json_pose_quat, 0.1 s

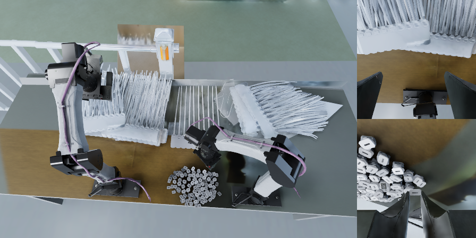R 109 -105 59, -1 -2 -100, 66 -75 1, 15. L 272 359 317, 48 2 -87, 3 -100 -1, 87. Camera -173 29 969, 49 2 -87, 6 -100 1
{"right": {"position": [0.109, -0.105, 0.059], "rotation": [0.009, 0.936, 0.353, -0.009], "gripper": 0.015}, "left": {"position": [0.272, 0.359, 0.317], "rotation": [0.008, -0.968, -0.011, -0.250], "gripper": 0.087}}

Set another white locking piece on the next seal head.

{"right": {"position": [0.199, -0.091, 0.064], "rotation": [0.004, 0.901, 0.433, 0.007], "gripper": 0.000}, "left": {"position": [0.273, 0.359, 0.317], "rotation": [0.008, -0.968, -0.011, -0.251]}}
